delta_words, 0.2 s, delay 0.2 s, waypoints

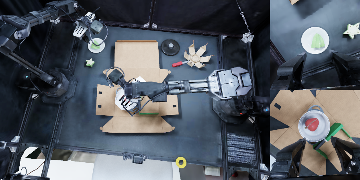R -18 754 201, -12 97 19, 68 -6 73, 61. L -232 811 545, 17 98 -7, -45 1 -89, 57. Camera 897, 1 96 29, 100 -1 0

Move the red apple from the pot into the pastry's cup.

R left 18 down 16 near 3 tipnear 2 ccw 4 tipleft 1 open 1 L right 0 tipaway 0 open 1
